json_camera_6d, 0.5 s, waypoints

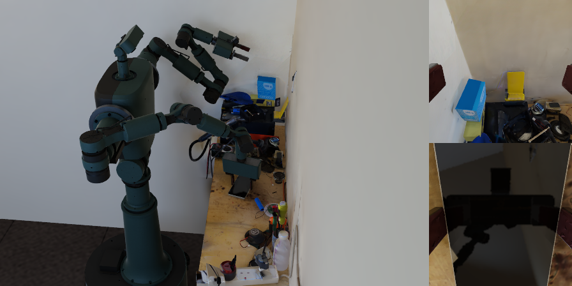R 116 171 2021, 6 75 66, 93 21 -31, 74. L 138 -389 2109, 93 35 13, -10 59 -80, 86. Camera 1298, 0 -83 -56
{"right": {"position": [0.116, 0.171, 2.021], "rotation": [0.371, -0.631, 0.682, 0.927, 0.206, -0.313], "gripper": 0.074}, "left": {"position": [0.138, -0.389, 2.109], "rotation": [0.359, -0.732, -0.580, -0.105, 0.586, -0.804], "gripper": 0.086}}

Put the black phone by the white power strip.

{"right": {"position": [0.116, 0.158, 2.009], "rotation": [0.373, -0.630, 0.682, 0.926, 0.208, -0.315], "gripper": 0.060}, "left": {"position": [0.139, -0.391, 2.109], "rotation": [0.358, -0.732, -0.580, -0.104, 0.586, -0.804], "gripper": 0.086}}
